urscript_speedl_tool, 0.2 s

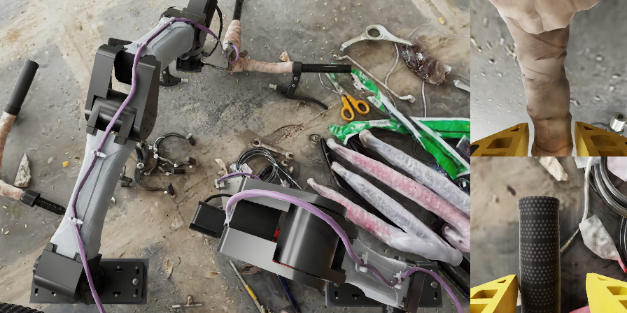R 3 884 96, -7 93 36, 98 -2 22, 46. L -112 867 493, -11 95 28, -10 27 -96, 29. Camera 921, 0 97 25, 100 0 0

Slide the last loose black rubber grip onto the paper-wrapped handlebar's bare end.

speedl(in_tool([0.003, -0.006, 0.029, 0.00, 0.00, 0.00]), a=5) # right
rq_move(127) # right
speedl(in_tool([0.000, 0.000, 0.000, 0.00, 0.00, 0.00]), a=5) # left
rq_move(255) # left
